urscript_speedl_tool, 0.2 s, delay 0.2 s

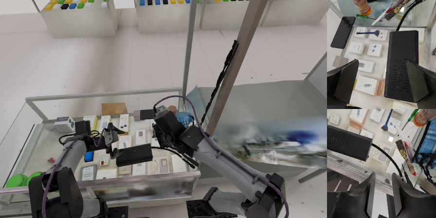R -9 653 370, -33 71 62, 88 0 47, 30. L -200 723 396, 88 32 36, 28 26 -92, 86. Camera 861, -1 77 63, 100 2 0

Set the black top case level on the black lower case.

halt
